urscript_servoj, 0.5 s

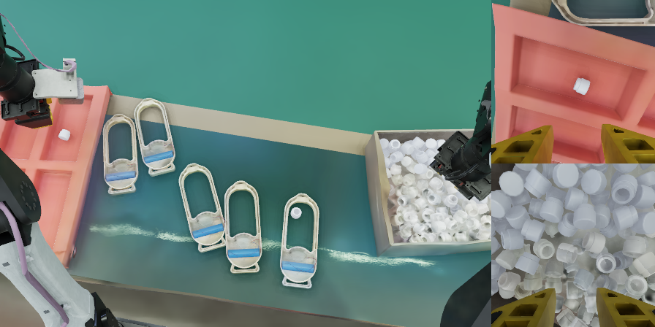R joints -12 107 87 -61 6 26, 373 -324 123, 13 -12 -98, -62 -78 1, 28. L joints 30 121 110 -75 5 99, 373 432 135, 11 -3 -99, -93 -36 -9, 33. Camera 53 -6 823, 37 7 -93, 17 -98 0
servoj([-0.2049, 1.8616, 1.5226, -1.0719, 0.0972, 0.4588]) # right
rq_move(178) # right
servoj([0.5252, 2.1044, 1.9187, -1.3085, 0.0844, 1.7314]) # left
rq_move(166) # left

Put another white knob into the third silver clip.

servoj([-0.2449, 1.9322, 1.5835, -1.0177, 0.1193, 0.4756]) # right
rq_move(180) # right
